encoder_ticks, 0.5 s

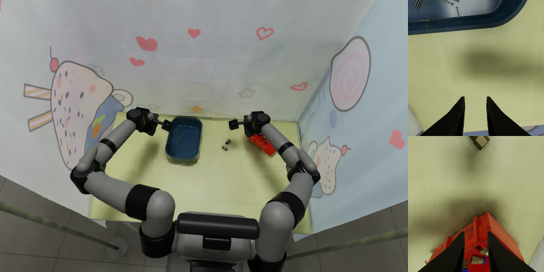R joints -52 28 -53 -74 -25 22 -76, 551 -158 94, 1 1 -100, 99 15 1, 23. L joints -53 61 -53 -95 -13 13 -75, 478 309 153, 1 0 -100, -99 13 -1, 22. Camera -100 34 1182, 49 2 -87, 8 -100 2
1461,2370,1440,1208,1768,2304,1180,23,1450,2738,1444,971,1900,2199,1193,22

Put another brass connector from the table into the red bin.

1455,2249,1460,1346,1625,1860,1169,23,1450,2738,1444,971,1900,2199,1193,21
